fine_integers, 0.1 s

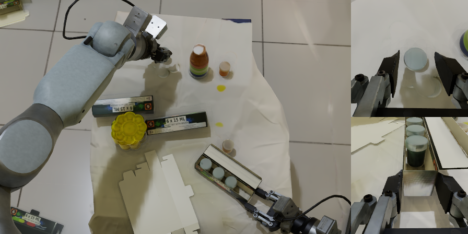R 433 -180 -26, 52 79 -33, 83 -55 -1, 36. L 808 54 49, 48 -33 -81, -57 -82 0, 42. Camera 125 -22 1113, 41 3 -91, 7 -100 0
43322,-17988,-2589,-19273,-10270,-13651,3623,80752,5440,4946,26951,-8472,8777,4223

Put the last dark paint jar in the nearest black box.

43306,-17988,-2573,-19250,-10263,-13666,3258,80666,5561,4130,26988,-8475,8737,4196
